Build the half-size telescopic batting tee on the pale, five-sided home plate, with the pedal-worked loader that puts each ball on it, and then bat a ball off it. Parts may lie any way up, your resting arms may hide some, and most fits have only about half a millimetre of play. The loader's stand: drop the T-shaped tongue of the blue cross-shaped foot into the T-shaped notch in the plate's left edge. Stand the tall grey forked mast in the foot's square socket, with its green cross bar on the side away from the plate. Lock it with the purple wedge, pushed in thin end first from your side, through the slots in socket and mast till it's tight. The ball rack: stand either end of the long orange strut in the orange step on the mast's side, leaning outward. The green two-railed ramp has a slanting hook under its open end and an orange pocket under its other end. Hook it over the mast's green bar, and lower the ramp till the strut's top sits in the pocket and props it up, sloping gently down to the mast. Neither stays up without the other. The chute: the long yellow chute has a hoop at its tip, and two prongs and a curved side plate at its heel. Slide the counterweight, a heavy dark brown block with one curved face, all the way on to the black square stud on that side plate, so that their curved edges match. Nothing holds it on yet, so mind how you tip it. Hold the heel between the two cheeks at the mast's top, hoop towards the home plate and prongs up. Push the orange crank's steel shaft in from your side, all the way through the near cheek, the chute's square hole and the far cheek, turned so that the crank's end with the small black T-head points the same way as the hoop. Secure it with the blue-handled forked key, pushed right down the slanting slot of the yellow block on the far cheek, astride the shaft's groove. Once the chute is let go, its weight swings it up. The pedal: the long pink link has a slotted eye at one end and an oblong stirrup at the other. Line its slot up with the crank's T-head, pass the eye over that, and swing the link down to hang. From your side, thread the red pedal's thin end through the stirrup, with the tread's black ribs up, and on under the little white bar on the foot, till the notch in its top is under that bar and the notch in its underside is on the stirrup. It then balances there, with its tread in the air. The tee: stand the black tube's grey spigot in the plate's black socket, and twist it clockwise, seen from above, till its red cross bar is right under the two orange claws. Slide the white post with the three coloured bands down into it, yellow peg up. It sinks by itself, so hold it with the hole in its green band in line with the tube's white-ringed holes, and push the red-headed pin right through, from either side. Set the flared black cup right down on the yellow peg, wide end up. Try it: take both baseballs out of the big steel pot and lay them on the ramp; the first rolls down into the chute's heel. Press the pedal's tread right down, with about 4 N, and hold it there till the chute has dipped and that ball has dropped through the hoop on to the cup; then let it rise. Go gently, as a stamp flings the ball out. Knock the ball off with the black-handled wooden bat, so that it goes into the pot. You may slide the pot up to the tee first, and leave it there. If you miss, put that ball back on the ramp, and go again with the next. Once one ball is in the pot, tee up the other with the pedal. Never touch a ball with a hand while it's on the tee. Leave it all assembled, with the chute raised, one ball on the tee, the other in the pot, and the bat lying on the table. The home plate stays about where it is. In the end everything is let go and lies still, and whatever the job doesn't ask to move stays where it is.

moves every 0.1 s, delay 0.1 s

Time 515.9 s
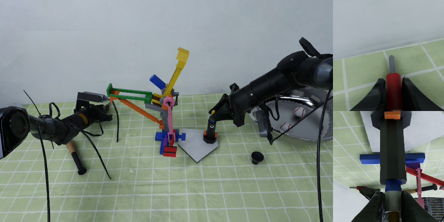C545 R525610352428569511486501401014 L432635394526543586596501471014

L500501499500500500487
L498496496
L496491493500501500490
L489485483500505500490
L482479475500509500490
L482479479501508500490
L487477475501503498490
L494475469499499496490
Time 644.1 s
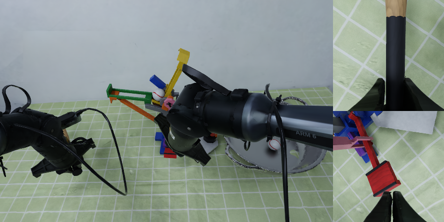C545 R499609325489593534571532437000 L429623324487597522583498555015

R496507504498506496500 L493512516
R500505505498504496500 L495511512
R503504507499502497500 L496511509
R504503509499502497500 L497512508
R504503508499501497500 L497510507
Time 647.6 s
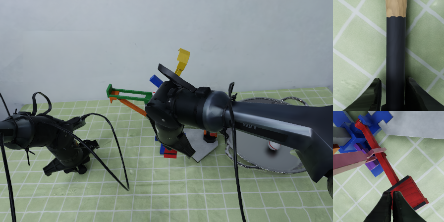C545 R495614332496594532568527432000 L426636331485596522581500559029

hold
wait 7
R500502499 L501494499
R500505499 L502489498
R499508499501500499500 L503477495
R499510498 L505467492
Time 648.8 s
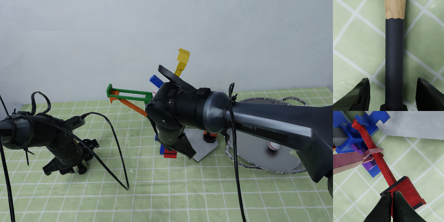C545 R496615332497595532568525432000 L426634331485596522581499559039

R498510499 L507461490502503501531
R497510500 L509459491506506501531
R496509500 L511459489511510502517
R496509499 L512461487514513503500
R496510499 L511463485515515505500
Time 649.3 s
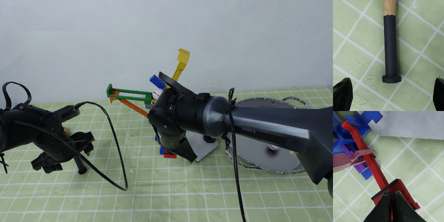C545 R496618331497595532567525431000 L428620328485595529583497555069

R496511499 L511461488517517505500
R496511499 L511460489518518505500
R497512499 L512460489519518505500
R497513499 L512460489519517506500
R498514499 L512460489519517506500
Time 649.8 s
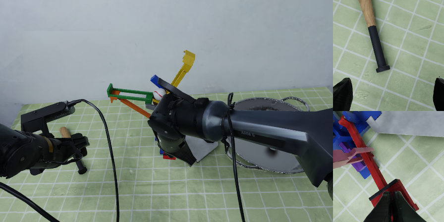C545 R496619330496594533567526431000 L433605322488585552593492535069

R498515498 L512460489519517506500
R498516498 L512460489518517505500
R497517498 L513459489518518505500
R497517499 L513459488518518506500
R498516499 L514461487518517505500
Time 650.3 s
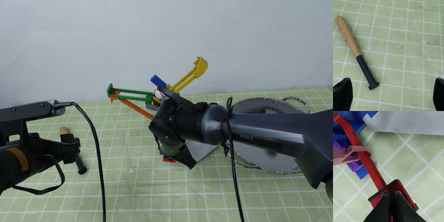C545 R496622330496594533567527431000 L437588316498566575600494507069

R498515500 L513464488517515504500
R498514500 L510473491513512503500
R498513500 L509477493510510502500
R498513500 L508479493509509501500
R498512500 L507480494509507501500
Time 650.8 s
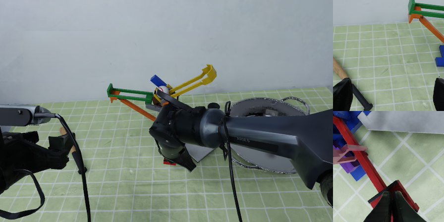C545 R496624330496594533567526431000 L441576312510550586599500488069

R497512500 L506482495508506501500
R498511500 L503487498506503500500
R498512500 L503489498505503500500
R498513500 L503488498505503500500
R498513500 L502488498505503500500
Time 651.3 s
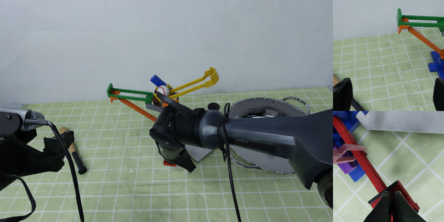C545 R496626330496594533567527431000 L443572310515544588598503481069

R498515500 L502490499504502499500
R498515500 L501492499503501499500
R498514500 L501493500503501499500
R498513500 L500493500
R498511500 L500494500
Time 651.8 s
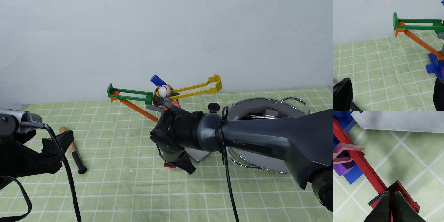C545 R496628330497594533567526431000 L443570310517543589598504479069

R498509500 L500494500
R498509500 L500495500
R498508500 L500497500
R498507500 L500498500
R499504500
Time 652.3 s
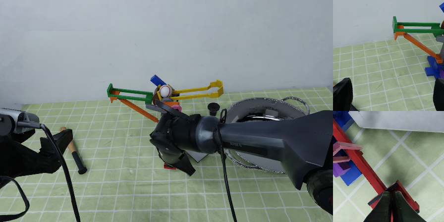C545 R496630330497594533568526431000 L443569310518541589598504479069

hold
hold
hold
hold
R500502500
R500503500
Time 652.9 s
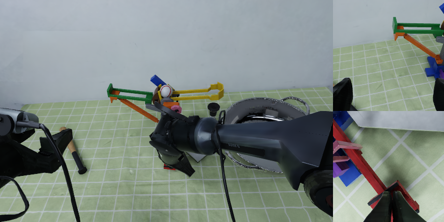C545 R495631330497594533568526431000 L443569310518541590598504479069

R500504500
R500504500
R500503500
R500503499
R500504500
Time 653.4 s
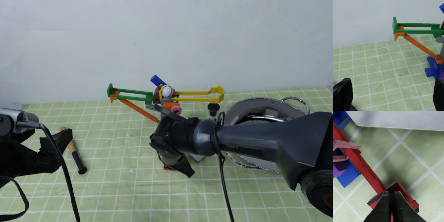C545 R495632330497594533568526431000 L443569310518541590598504479069

R500505500
R500504500
R500504500
R500504500
R501505500
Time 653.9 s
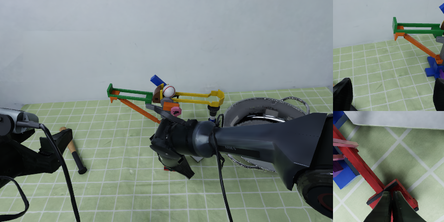C545 R495633330497594533568526431000 L443569310518541590598504479069

R501505500
R501505499
R501505499
R501505499
R501505499
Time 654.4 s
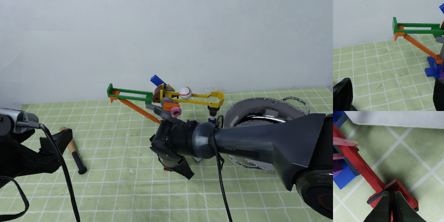C545 R495634330497594534568527432000 L443569310518541590598504479069

R501505499
R501505500
R501505499
R501505499
R501505500
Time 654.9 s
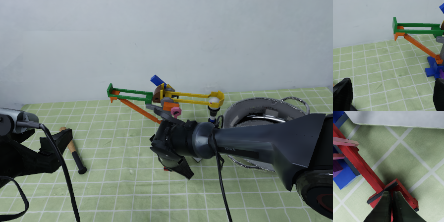C545 R495634330497594534568527432000 L443569310518541590598504479069

R501504500
R501504499
R501504499
R501504499
R501503499
R500500500
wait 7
R500499500
R501497500
R501494500
R501491500
R501487499
R501484500
R501481500
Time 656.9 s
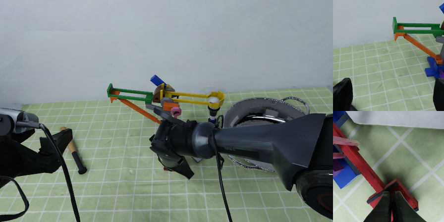C545 R495634330497594534569526432000 L443569310518541590598504479069

R501479500500501500500
R500476501
R499474502
R498473502
R499473502
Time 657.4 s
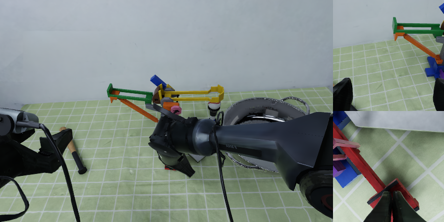C545 R496632330499594533569525432000 L443569310518541590598504479069

R499474502
R499474502
R499474502
R500474502
R500474503
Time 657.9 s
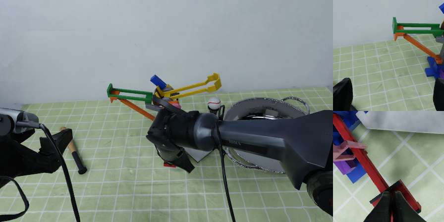C545 R495627330499594533569525432000 L443569310518541590598504479069

R500474503
R500474504
R501475504
R502474504
R502473503
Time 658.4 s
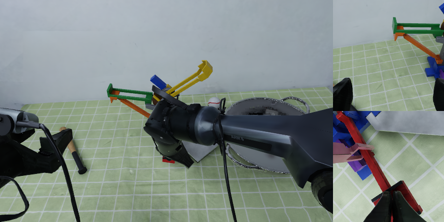C545 R495623331498594533569525432000 L443569310518541590598504479069

R502473502
R502475500
R502479500
R502482500
R501484500
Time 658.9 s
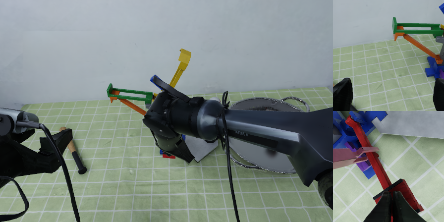C545 R495619331498594533569525432000 L443569310518541590598504479069

R501484501
R501484501
R501487501
R501492501
R500497500
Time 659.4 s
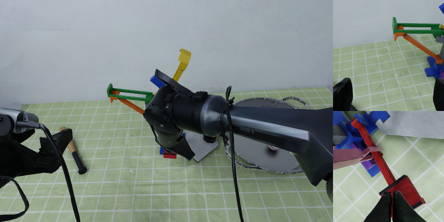C545 R495615331497594533569526432000 L443569310518541590598504479069

hold
hold
hold
R501498494
R502497489
R508492480501498500500
